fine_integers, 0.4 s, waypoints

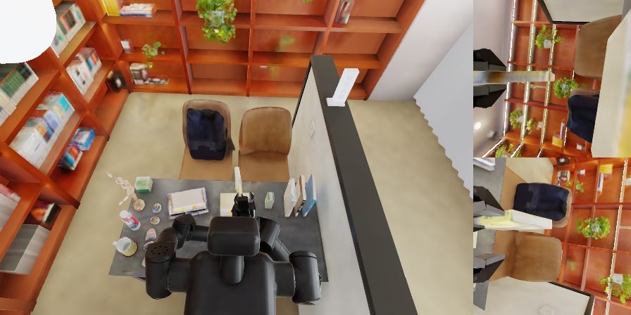R 400 -38 338, 94 5 -34, 9 -99 11, 51. L 454 -16 205, 99 4 9, -3 99 -12, 18. Camera -115 -14 1406, 57 2 -82, 4 -100 1
39995,-3808,33802,25261,2165,17846,5091,45383,-1601,20511,-1259,14736,-656,1823

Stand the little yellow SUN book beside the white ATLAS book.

39951,-3775,33634,25306,2192,17794,4990,44829,-4264,22433,-1639,14777,-61,0
